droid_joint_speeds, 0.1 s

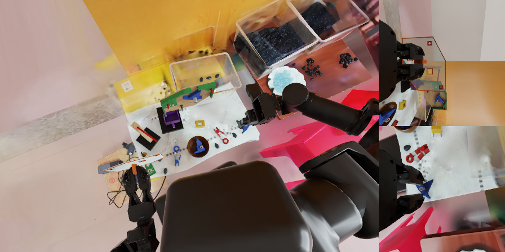R joints 9 -67 16 -111 -128 45 -64, 250 -346 30, 0 0 -100, -26 -97 0, 29. L joints 25 70 -54 -126 4 -37 63, 261 185 237, 98 -20 0, -20 -98 0, 12. Camera 158 26 900, 24 -13 -96, -45 -89 1

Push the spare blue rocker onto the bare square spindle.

[0.00, 0.01, 0.01, 0.01, 0.01, 0.00, 0.01, 0.63, 0.00, 0.00, 0.00, 0.00, 0.00, 0.00, 0.00, 1.00]
